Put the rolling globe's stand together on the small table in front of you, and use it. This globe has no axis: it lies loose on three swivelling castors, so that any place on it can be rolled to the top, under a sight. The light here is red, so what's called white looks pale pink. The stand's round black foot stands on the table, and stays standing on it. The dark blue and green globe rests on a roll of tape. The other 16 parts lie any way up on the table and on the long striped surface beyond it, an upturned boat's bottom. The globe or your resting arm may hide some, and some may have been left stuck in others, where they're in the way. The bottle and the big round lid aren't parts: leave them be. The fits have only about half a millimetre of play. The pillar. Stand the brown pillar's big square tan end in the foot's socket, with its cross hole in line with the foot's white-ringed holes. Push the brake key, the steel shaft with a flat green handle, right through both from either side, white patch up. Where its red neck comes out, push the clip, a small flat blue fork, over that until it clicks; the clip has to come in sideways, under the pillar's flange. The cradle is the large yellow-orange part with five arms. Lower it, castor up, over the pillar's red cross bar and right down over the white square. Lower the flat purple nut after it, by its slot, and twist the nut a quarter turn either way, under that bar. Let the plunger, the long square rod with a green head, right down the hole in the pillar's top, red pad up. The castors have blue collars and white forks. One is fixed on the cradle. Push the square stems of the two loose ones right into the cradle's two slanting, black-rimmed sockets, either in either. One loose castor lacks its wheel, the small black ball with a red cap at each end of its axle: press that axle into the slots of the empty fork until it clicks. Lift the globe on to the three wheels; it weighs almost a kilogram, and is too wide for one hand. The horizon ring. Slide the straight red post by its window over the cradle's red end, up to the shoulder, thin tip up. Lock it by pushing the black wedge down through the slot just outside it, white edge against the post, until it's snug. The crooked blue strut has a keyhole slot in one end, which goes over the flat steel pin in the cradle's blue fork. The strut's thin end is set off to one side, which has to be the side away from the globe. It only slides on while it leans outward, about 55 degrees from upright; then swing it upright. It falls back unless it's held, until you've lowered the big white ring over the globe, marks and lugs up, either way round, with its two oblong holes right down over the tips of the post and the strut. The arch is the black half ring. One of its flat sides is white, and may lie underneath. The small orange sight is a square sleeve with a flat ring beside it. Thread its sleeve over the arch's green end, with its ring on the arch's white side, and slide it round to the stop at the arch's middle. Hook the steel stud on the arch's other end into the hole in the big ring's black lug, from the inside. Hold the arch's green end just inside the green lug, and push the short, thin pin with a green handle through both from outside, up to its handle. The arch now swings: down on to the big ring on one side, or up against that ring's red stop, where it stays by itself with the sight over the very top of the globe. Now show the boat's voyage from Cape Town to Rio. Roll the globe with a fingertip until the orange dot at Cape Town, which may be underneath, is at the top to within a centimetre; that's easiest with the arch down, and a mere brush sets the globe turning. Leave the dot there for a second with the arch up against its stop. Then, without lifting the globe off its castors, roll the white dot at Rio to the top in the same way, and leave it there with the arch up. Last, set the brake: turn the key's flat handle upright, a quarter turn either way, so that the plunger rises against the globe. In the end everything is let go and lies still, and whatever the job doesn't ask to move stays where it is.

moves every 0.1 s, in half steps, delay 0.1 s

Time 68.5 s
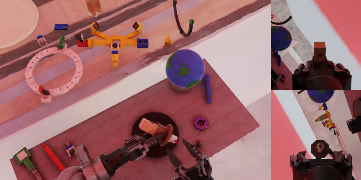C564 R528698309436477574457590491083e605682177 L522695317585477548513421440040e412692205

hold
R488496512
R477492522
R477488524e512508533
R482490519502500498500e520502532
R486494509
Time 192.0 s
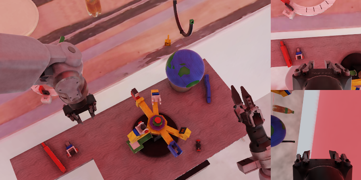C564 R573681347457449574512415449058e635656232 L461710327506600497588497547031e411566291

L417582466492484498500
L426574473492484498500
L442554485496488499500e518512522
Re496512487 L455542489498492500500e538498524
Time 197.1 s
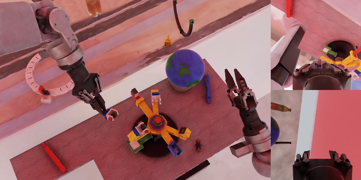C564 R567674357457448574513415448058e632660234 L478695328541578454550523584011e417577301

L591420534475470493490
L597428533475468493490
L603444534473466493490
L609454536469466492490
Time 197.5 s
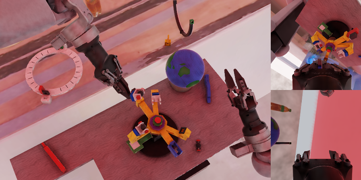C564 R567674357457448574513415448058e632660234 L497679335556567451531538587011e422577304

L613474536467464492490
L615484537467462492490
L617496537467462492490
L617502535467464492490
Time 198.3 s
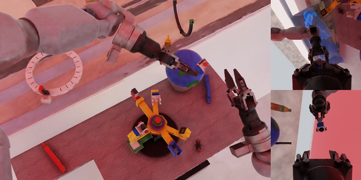C564 R567674357457448574513415448058e632660234 L544674350587538467492575566011e434593314

L574500516481478494490
L555500513487484495490
L527496505493492497490
L513496496
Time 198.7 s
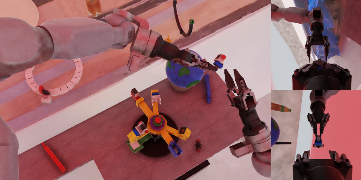C564 R567674357457448574513415448058e632660234 L559675355593530478485585551011e438599316

L502494500
L502494498
L502494498
L502494500
L502494500
L502494500
L502494500
L502494500
L502494500
L502496500
hold
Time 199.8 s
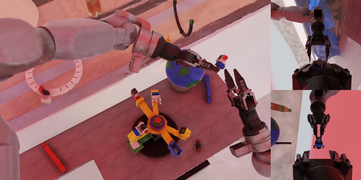C564 R567674357457448574513415448058e632660234 L560675355593529478485585551011e438599317

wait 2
R493492513502488492500
R485484524503476486500
R492476533505480487500
R490482529504488491500
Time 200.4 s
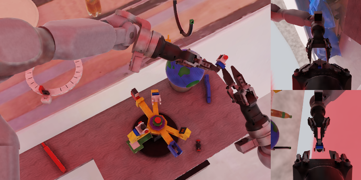C564 R565672359447450568514415449058e632658237 L560675355593529478485585550011e438599317

R488488520503490493500
R489490516503492494500
R496492509
R495494507
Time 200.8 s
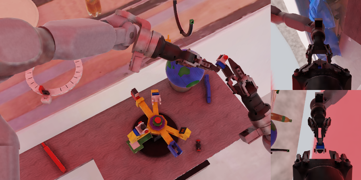C564 R563670363440451564513416448058e631657242 L560675355593529478485585550011e438599317

R493494507
R492492509
R493490507
R492490509
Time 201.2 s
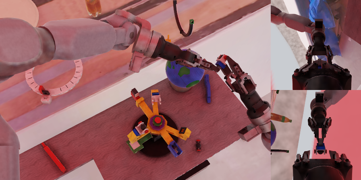C564 R561669364440452564513415448058e631657243 L560675355593529478485585550011e438599317

R495490507
R497492506500500500460
R500494502500500500460
R500494500502500500460
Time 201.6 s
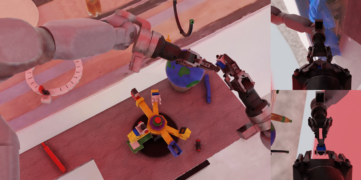C564 R560668365440452564513415448043e631657244 L560675355593529478485585551011e438599317

R502498500500500500463
R502498500500500500463
R502498500500500500463
hold
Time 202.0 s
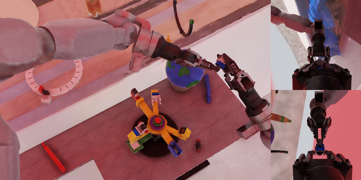C564 R560668365440452563513416448038e631657244 L560675355593529478485585551011e438599317

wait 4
L500500498500500500515
L500500498500500500515
L500502498500500500513
L498502502
L498502502
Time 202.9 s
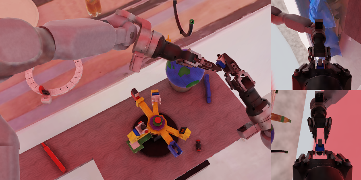C564 R560668365440452563513415448038e631657244 L561674354593529478486585551024e438599317

L498504502
L498504502
L498504502
L498504502
L498504502
L498504502
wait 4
R525502489 L474494507
R547504477 L451486513
R574508466 L437488510503500507500
R584512457 L437496498506502511500
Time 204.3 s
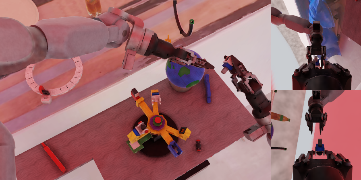C564 R567667362440451563514416448038e633655241 L554673356593530478485584551024e434597315

R579512460 L435512477510504520500
R566514466499500496490e512498460 L432528464513504527500
R534516470502498490490e506504469 L437530455515504529500
R521514476505498487490 L440534454515504529500
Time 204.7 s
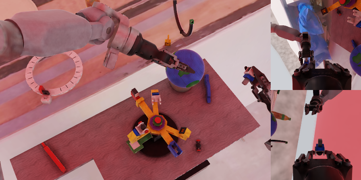C564 R580669355438452562512416448038e636652234 L540677353586546480473576559024e427588311

R486516477509494475490 L453526460512504523500
R463522479510494467490 L465518469509504518500
R439526476517492456490 L483508482504502509500
R421532468518488449490 L496500491
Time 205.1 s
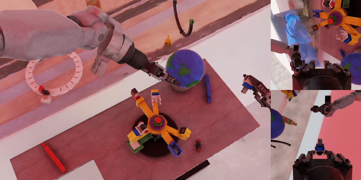C564 R576673350427462557497419442038e638651232 L531682347578560483463566565024e424580306

R415530467521486445490e508484489
R413528467521484443490e509482487
R413524467521486445490
R411522466523486445490
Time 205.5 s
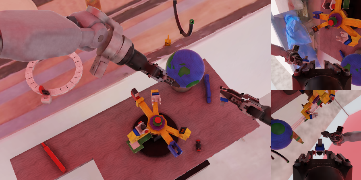C564 R559682343412489545472434430038e639646231 L531682346578561483463566565024e423579306

R407526464523484443490
R406526461521484443490
R406524461521484443490
R404524459521484443490e500494510
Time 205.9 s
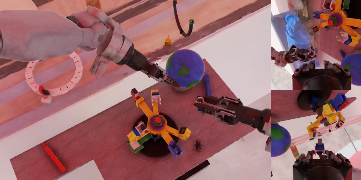C564 R542690337410522538457462418038e641641230 L531682346578561483463566565024e423579306

R412522462520484449490e495502517
R413514465519484457490
R436516471515488466490
R452516472511490474490
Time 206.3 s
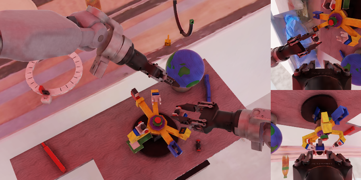C564 R527696331420548534456489411038e641640234 L531682346578561483463566565024e423579306

R484524477505494483490
R500522480504496491490
R508516491
R501506494
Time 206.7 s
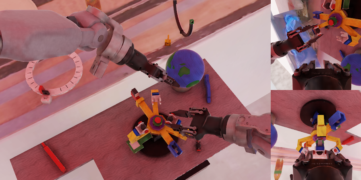C564 R524699328424556534458498409038e640640236 L531682346578561483463566565024e423579306

R498502498
hold
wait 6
R500502498500498502490
R501504496500496502490
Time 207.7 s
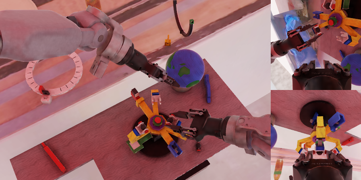C564 R524700327424556533458498409038e640640235 L531682346578561483463566565024e423579306

R505506497
R504504499
R504504499
R504504499
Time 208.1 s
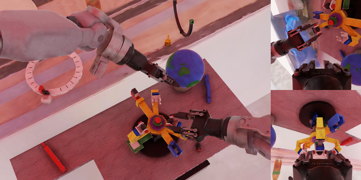C564 R525701326423555532460498408038e640640235 L531682346578561483463566565024e423579306

R504504499
R504504499
R505504497
R505504497
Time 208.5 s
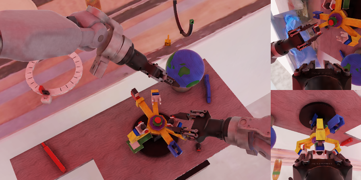C564 R525701326423555532460498408038e640640235 L531682346578561483463566565024e423579306

R507508497
R509508496
R509510496
R509510496
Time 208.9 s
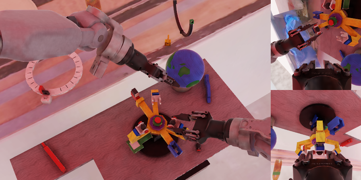C564 R526702325423555532460498408038e641639234 L531682346578561483463566565024e423579306

R507508495
R509508496
R507508495
R509510498
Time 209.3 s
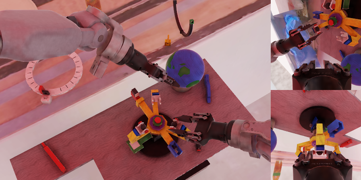C564 R528703325423555532460498408038e641639233 L531682346578561483463566565024e423579306

R507508497
R507506497
R502504498
R502504498
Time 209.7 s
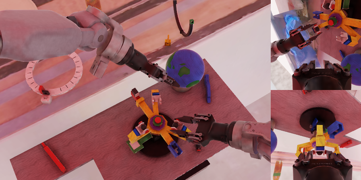C564 R528704325423555533460498408038e641639232 L531682346578561483463566565024e423579306

R502504498
R502504498
R502504498
R502504498
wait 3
R500502500500500500516
R500502500500500500516
R500502500498500500514
R500496502500500500505
R497494504
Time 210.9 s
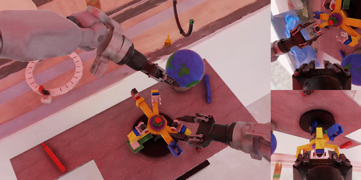C564 R529705324423556532460497409052e641639232 L531682346578561483463566565024e423579306

R495492503
R495492503
R497492504
R497492504
R495492503
R495492503
R495492503
R495492503
R495492503
R498492502
R498494502
R498496502
R500496502
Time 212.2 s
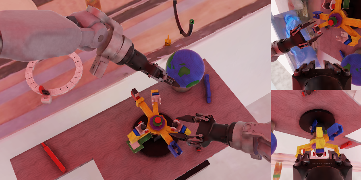C564 R529705324423556532460497409052e641639232 L531682346578561483463566565024e423579306

R500496502
R500496502
R500496502
R500496502
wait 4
R518486491 L484496517
R538472483 L469494535
R554462482 L452490560
